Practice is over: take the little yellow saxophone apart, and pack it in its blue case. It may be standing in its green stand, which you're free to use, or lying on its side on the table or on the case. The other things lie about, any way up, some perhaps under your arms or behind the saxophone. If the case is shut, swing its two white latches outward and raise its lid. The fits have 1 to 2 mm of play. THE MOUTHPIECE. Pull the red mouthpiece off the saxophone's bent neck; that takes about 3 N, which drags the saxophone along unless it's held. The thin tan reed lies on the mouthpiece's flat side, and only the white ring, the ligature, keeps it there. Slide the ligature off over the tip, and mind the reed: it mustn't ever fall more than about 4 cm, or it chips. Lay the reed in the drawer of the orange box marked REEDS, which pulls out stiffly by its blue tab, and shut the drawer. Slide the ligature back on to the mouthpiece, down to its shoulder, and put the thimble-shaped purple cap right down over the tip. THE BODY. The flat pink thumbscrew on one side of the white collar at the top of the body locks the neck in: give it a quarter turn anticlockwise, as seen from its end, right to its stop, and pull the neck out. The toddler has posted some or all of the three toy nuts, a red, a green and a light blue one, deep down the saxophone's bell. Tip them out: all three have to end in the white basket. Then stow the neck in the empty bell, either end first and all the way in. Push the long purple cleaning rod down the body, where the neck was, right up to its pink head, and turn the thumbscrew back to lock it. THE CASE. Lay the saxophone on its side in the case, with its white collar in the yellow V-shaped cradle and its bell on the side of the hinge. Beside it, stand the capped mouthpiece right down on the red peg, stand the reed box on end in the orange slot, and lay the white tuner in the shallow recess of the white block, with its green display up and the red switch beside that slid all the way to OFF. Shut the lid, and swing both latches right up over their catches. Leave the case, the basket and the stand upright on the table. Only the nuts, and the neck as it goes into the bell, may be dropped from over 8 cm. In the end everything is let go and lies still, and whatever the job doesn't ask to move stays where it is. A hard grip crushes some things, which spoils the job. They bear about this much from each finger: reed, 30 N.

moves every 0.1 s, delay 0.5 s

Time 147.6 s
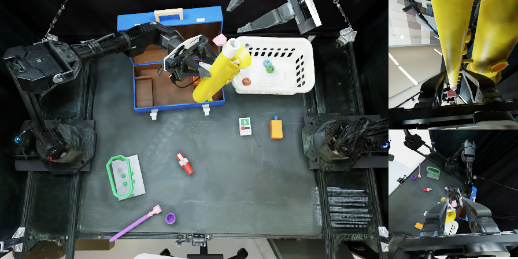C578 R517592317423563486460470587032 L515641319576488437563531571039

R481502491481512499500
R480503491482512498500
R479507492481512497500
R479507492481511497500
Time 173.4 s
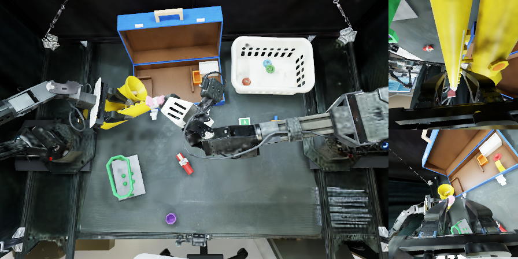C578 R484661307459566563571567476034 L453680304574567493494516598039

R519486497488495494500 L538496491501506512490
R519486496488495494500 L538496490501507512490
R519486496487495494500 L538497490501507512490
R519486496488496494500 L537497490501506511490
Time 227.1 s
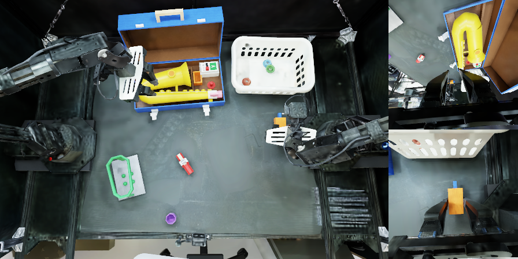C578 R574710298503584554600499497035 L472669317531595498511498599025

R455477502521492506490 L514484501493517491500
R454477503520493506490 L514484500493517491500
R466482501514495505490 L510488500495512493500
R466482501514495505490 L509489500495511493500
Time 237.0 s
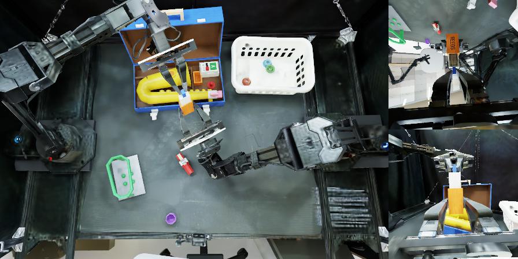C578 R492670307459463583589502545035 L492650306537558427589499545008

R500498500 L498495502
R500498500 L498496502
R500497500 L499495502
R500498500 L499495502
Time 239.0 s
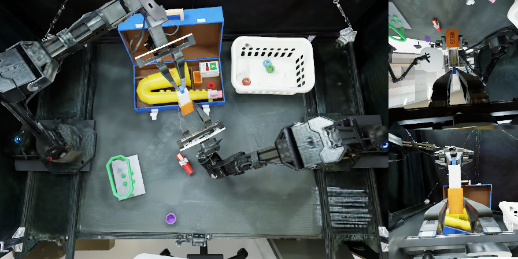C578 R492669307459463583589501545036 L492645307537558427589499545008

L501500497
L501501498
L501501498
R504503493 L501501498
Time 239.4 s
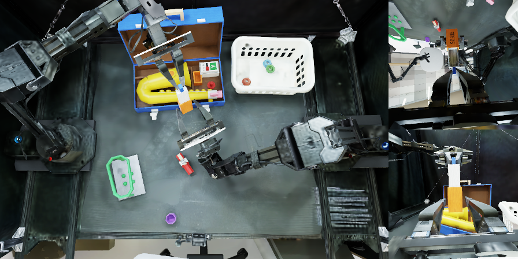C578 R492670307459463583590501545050 L491645308538558428589499546009

R507506487
R507508482
R504508484
R503509486
R504510489
R504510489
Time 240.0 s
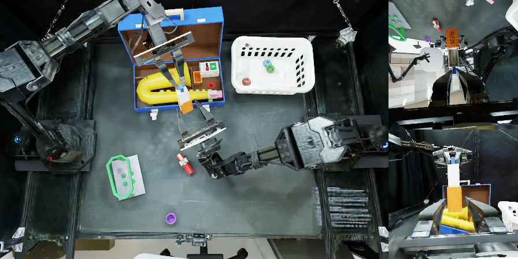C578 R493670307460463584590501544050 L491645307538558428589498545009

R503511489
R503510489
R503511490
R503510490
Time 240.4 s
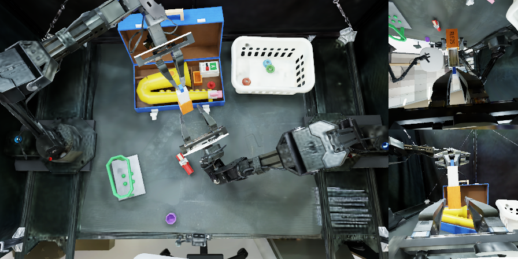C578 R495670304460463584590503544050 L491645307538558428589498545009

R502509492
R501508495
R500507496
R500507497
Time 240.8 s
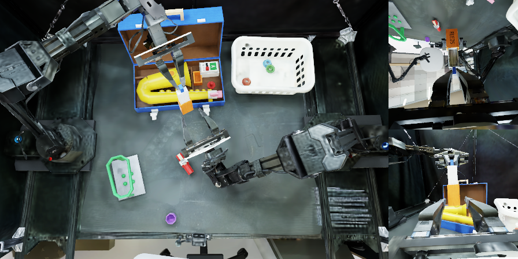C578 R496671301461463584590503543050 L491645307538558428589498545009

R500507497
R500507497
R500505497
R500504497
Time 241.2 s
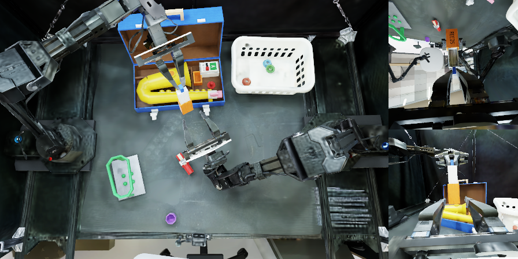C578 R497672299461463584590503543050 L492645307538558428589498545009

R500502499
hold
hold
hold
R500500500500500500492 L501501501503501496493
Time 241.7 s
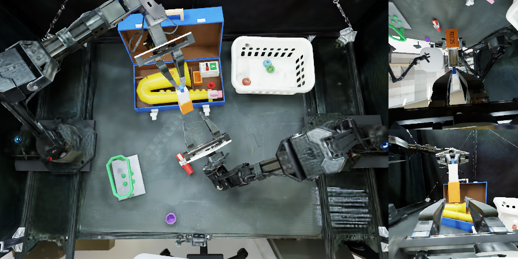C578 R497673299459463584590501544050 L492645307538558428589499545009

R500500500500500501492 L501503503506502493493
R500500500500500500495 L502505505511504489493
L502506505514505486493
L501504506515505485493
L501503505516506485493
L500504505516506485493
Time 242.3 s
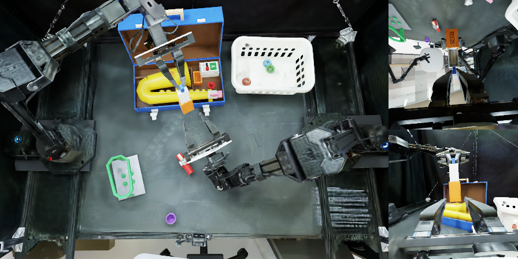C578 R497674298459463583590501544045 L492645308539558428590495544009

L500504505516507485493
L500504506516507485493
L500504506517507486493
L500504505517508487493
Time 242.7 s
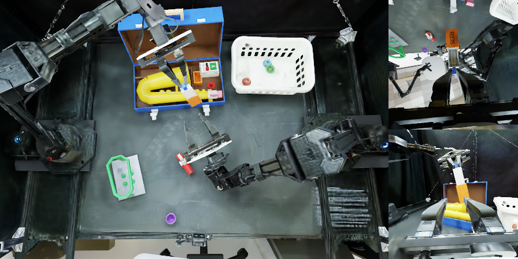C578 R497674298459463583590501544043 L493648310544562435590474536009

L500504505517508487493
R501500499496499498500 L500504505517509487493
R502499499492499496500 L500504506518509487493
R503497497486499493500 L500504505518509487493
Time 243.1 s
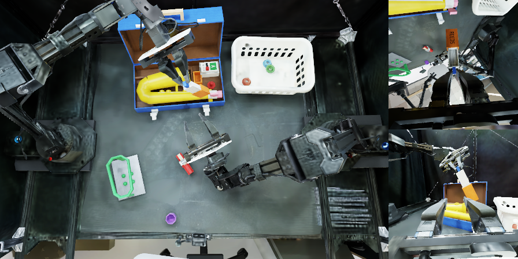C578 R497674298459463583590501544043 L494651313550565443586453521009

R504497495482499491500 L500505504518509487493
R504497494480499490500 L500505504518509488493
R505498495480499490500 L500504504518510488493
R505498495480499490500 L501505504518510489493
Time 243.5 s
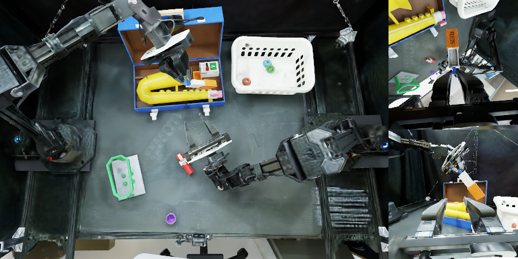C578 R497674299458466584590501544043 L495653315555568451578438501009

R505498495480499491500 L500505504518511489493
R504498494480499491500 L500506503518511489493
R504499494480498490500 L500506502518511490493
R504498494480498490500 L500507501518511490493
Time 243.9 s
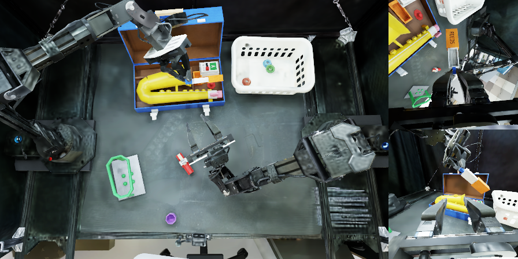C578 R498674297455489589589499545043 L495656317559569458567429478009

R503497494480499491500 L501508500518512490493
R502496495480500492500 L501508499518512490493
R501495496479500492500 L501509498517512491493
R501494498479501492500 L501510496517513491493
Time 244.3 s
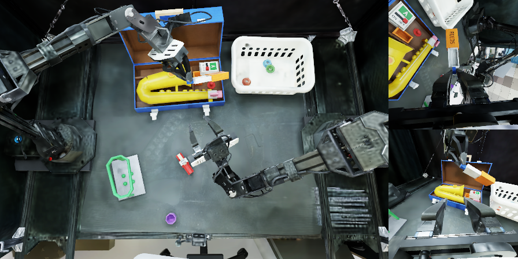C578 R501674296455516588589497546043 L496660318563569464553428454009

R501494497479501492500 L501510495517513491493
R501494496479501492500 L501513493517513491493
R500493496479501493500 L501514491516513491493
R500493496479501493500 L500518488516514491493
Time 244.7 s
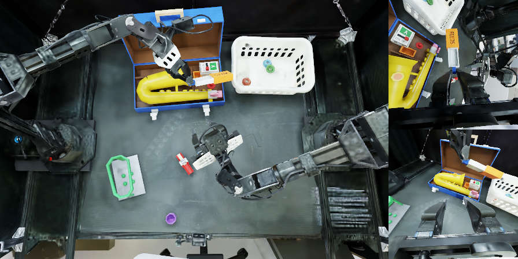C578 R503675292457542580587494549043 L497664319565569469537435433009

R500492496479501493500 L500520485515515492493
R500492496479501492500 L499525480515515492493
R500492496480501492500 L499529477514516493493
R499493497481501493500 L496533475513515494493
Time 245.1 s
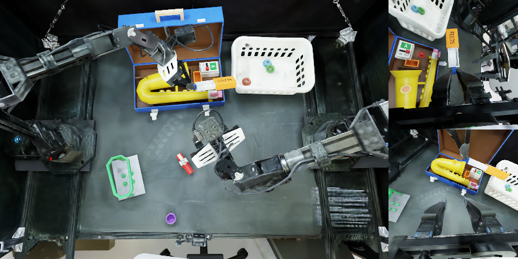C578 R505675290465565568586494551043 L498669318567568471517448416009

R499493497481501493500 L494535475512514495493
R497494498486501496500 L494529482508510497493
R498496499487501495500 L492531483508509498493
R498497497486500494500 L490536482510511498493
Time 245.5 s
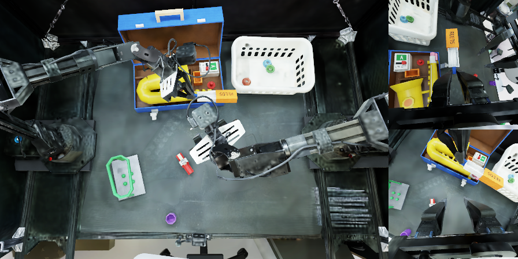C578 R508675288475583550585494552043 L498677312568567471495464407009

R497497499487501495500 L490533483509510499493
R497497500488501495500 L488533484508509500493
R497496499488501495500 L487532487507507500493
R497497499489500495500 L487531488507507501493
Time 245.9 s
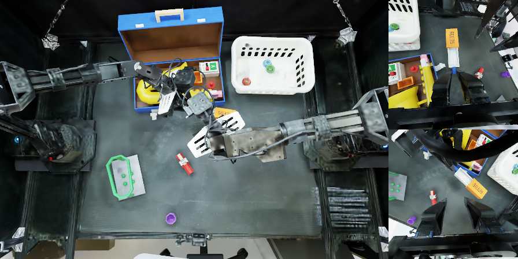C578 R509673287483593534585496553043 L498685306568566469478477405009

R496497500491501497500 L489525491505505501493
R496497500492501498500 L490522492504504502493
R496497500492501497500 L491520495503503502493
R495497501492500498500 L491518496503502502493
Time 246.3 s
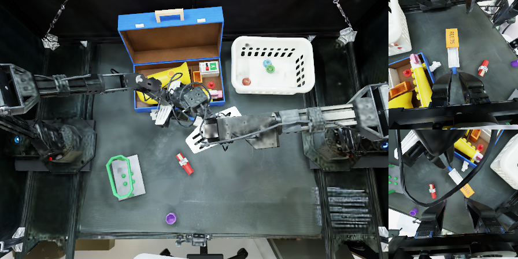C578 R510673285491598520584497554043 L496694301566567468465490407009

R495497502494500498500 L491517496502502502493
R495497502494501499500 L492515496
R495498502495501499500 L492515496501502502493
R495498502496501500500 L492513497
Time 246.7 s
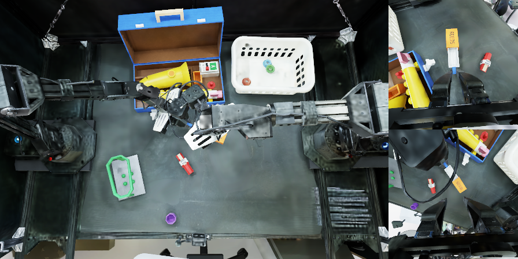C578 R512672284499600507584497555043 L494702297565569468458497409009

R496497501491501497500 L493510497
R498496499485500493500 L494507497
R498497501488501495500 L494507497
R496497504494501499500 L494507498
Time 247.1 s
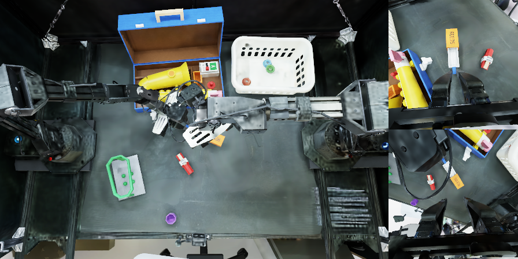C578 R512672283503600500583497555043 L493706297564570469456500410009

R494498502 L494506498
R494498502 L495505498
R494498502 L497503499
R494498502
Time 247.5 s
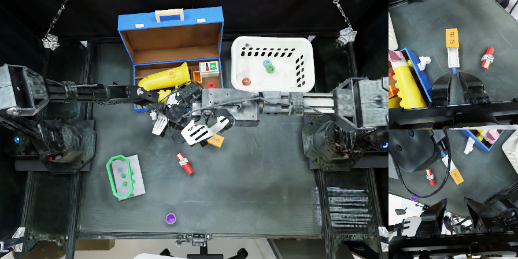C578 R513671282510599489583498556043 L492707296564570469456500410009

R496498502
R497499502
R498500502
hold
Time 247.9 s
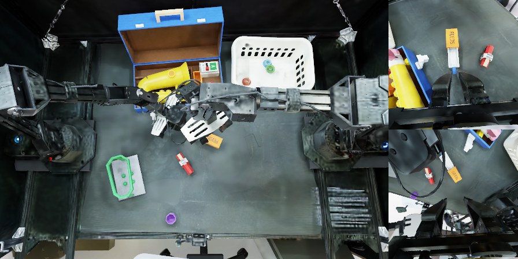C578 R513671282511598486583498556043 L491708296563571469456500410009

hold
hold
hold
L500506500
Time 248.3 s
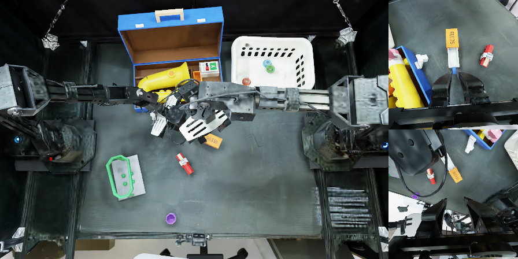C578 R512671283510598486583499556043 L491708296563571469455500411009

L500510500500501501493
L500512499
L500508499
L501506500500500501493
L501507500
L501506500
L501505501
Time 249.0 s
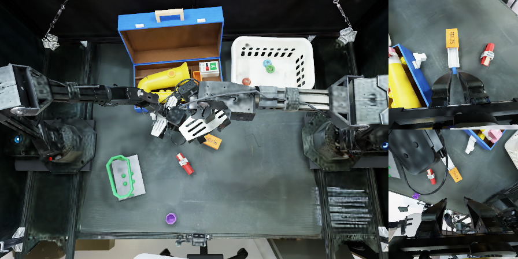C578 R512671283510598486583500556043 L490711296562572468455499411009

L502504501
L502503501
L501501501
hold
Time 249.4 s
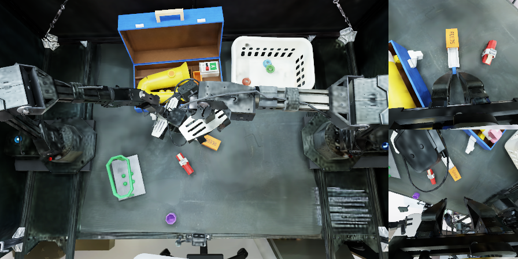C578 R512671283510598486583500556043 L490714295560573468454498411009

hold
L501501501500500500514
L501501501500500500514
L500501501500500500511
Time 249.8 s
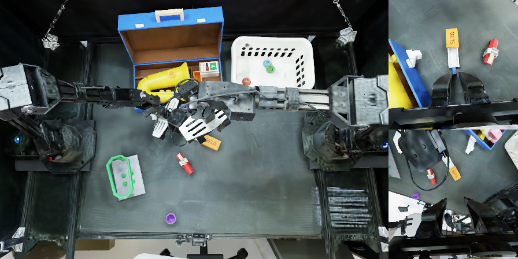C578 R512671283510598486583500556043 L490715295561573468454498411009

hold
L501498501
L501498501
L501499501
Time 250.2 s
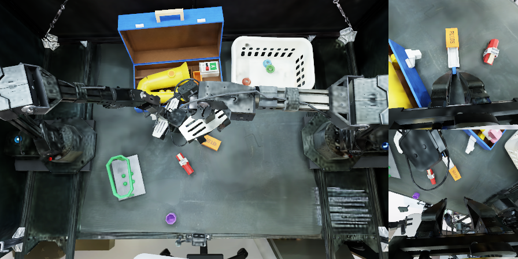C578 R512671283510598486583500556043 L490715295560573467454498411015

L501498501
hold
L497492502
L493484504
L485473505
L478466506
L478469506
L473475501505502504500
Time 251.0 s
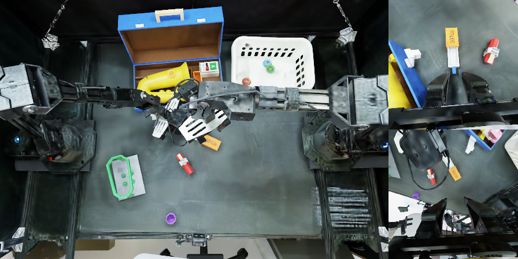C578 R512671283510598486583500556043 L490715295560573467454498411021

L468479497509505509500
L466482492513508513500
L468486488515510515500
L475489481516510515500
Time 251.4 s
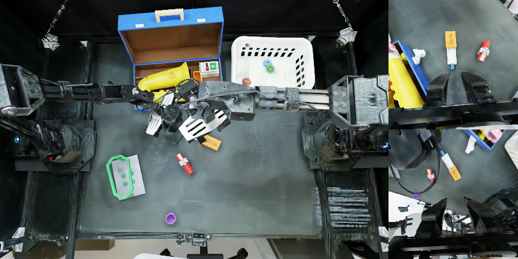C578 R512671283510598486583500556043 L486707296560573467454498411021

L482489478516511514500
L492490473516511513500
L498491470516510514500
L505493467516510514500
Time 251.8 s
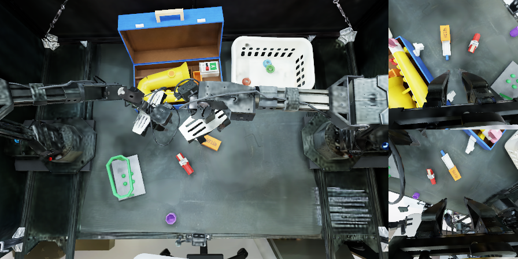C578 R512671283510598486583500556043 L475700296550582472451500413021

L508497465516510514500
L512499465515510514500
L515500465515509515500
L518502467515509515500
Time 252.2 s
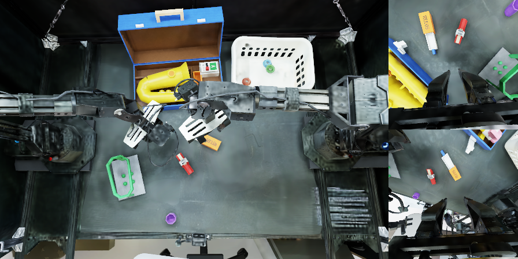C578 R512671283510598486583500556043 L468697287529594483442503419021

L521503469515509514500
L524505472515509514500
L526505475515508514500
R492510496 L529506480515507514500
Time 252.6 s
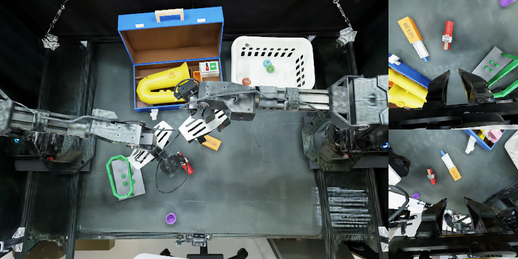C578 R512671283510598486583500556043 L469696277512599496433505426021

R483520491 L532507484515507514500
R477528486 L529508488511506511500
R474530482 L526508491508505507500
R474530480 L524507493506504505500
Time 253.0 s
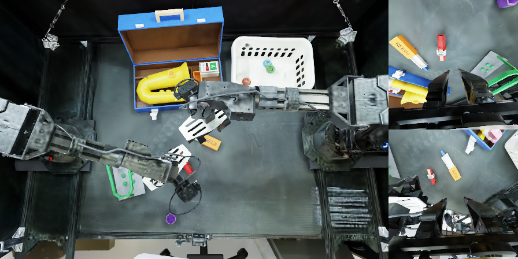C578 R512671283510598486583500556043 L477697266490598515424502435021

R481520485 L518503495504503502500
R482520486 L513505497
R479523485 L511508498
R475529483 L511511499
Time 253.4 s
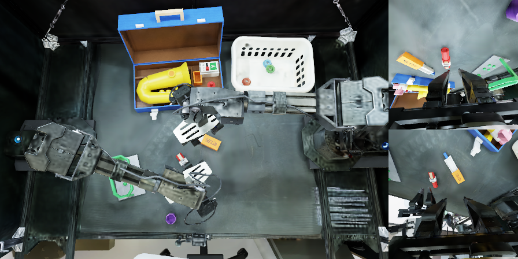C578 R507678281511598486584499555043 L486700261475592530419497441021

R482519485 L510507499
R485518486 L508501500
R485517488 L506496500
R485518487 L505496500
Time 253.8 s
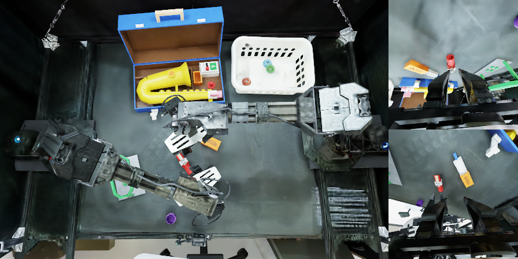C578 R500687277511598485583499555043 L491704260471589535418495443021

R487515487 L504495500
R491507490 L504496500
R493505491 L502497500
R494505493 L501498500
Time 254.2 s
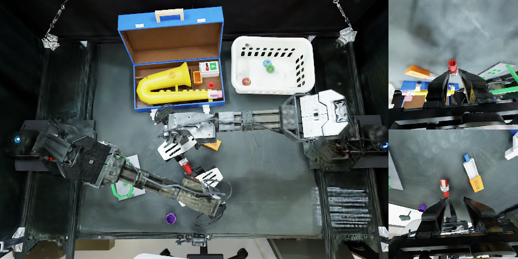C578 R495696273511598485583499555043 L493708260471589535418495443021

R494506493 L501498500
R494505492 L501498499
R495504492
R495504492
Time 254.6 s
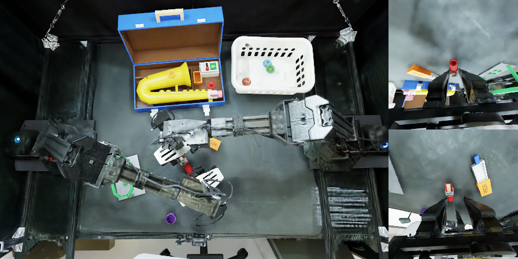C578 R491702271511598486583499555043 L493707260472589535417496444021

R495505492
R496501493
R497499494
R498497495
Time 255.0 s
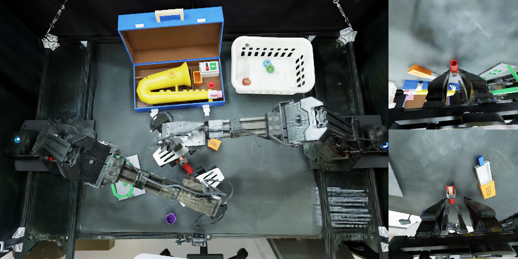C578 R490705270511598486583499555043 L494707260473590535417497444021

R498497495
R498497495
R498497496
R498497496
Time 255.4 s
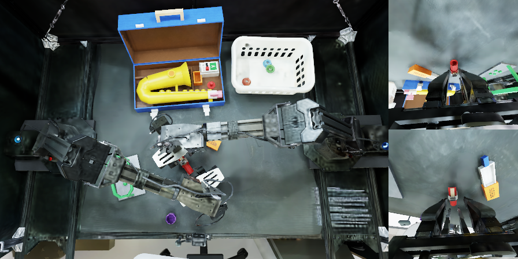C578 R489707269511598486583499555043 L494707260473590535417497444021

R499497497
R500498498
hold
hold
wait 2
